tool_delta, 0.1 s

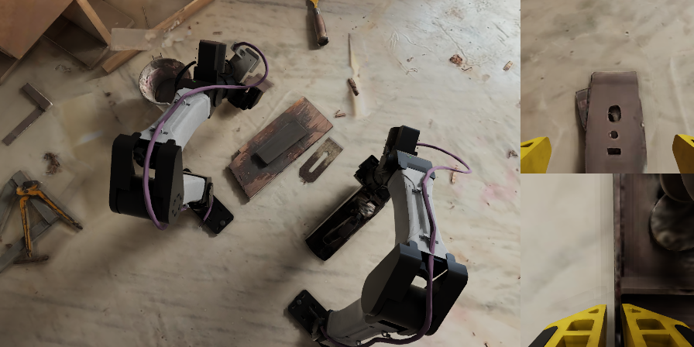R 291 791 162, 4 99 10, 68 5 -73, 10. L -43 729 425, 44 73 52, 76 1 -65, 81. Camera 820, 0 97 23, 100 0 0

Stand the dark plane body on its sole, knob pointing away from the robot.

R493514499495499500520 L500500500500500500499
